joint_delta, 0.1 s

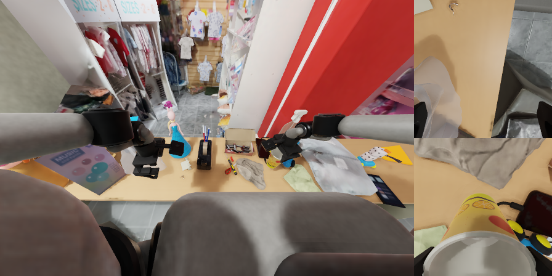R joints -67 79 -83 -119 -6 20 -58, 389 -281 143, 2 0 -100, 98 19 2, 69. L joints -86 93 -96 -144 4 44 -59, 286 241 218, 0 1 -100, -100 -9 0, 89. Torso joints 707. Base. Camera 61 60 592, 70 0 -72, 0 -100 0

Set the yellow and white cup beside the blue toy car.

R509512501519500478505499 B500500500
